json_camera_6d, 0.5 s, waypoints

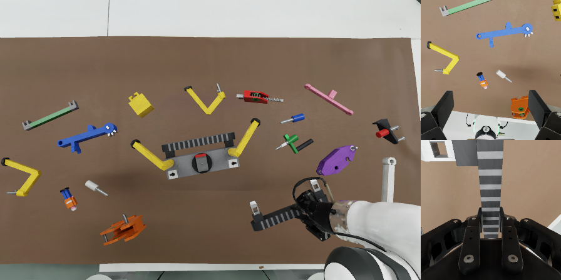R 262 217 649, -25 20 95, 33 94 -11, 25. L -454 -6 407, -1 20 98, 99 -15 4, 88. Camera 748, 0 -11 -99
{"right": {"position": [0.262, 0.217, 0.649], "rotation": [0.908, -0.289, 0.304, 0.335, 0.936, -0.109], "gripper": 0.025}, "left": {"position": [-0.454, -0.006, 0.407], "rotation": [-0.153, -0.969, 0.192, 0.988, -0.149, 0.035], "gripper": 0.088}}

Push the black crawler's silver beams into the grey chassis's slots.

{"right": {"position": [0.260, 0.216, 0.644], "rotation": [0.909, -0.289, 0.299, 0.333, 0.937, -0.107], "gripper": 0.000}, "left": {"position": [-0.454, -0.006, 0.407], "rotation": [-0.153, -0.969, 0.192, 0.988, -0.149, 0.035], "gripper": 0.088}}
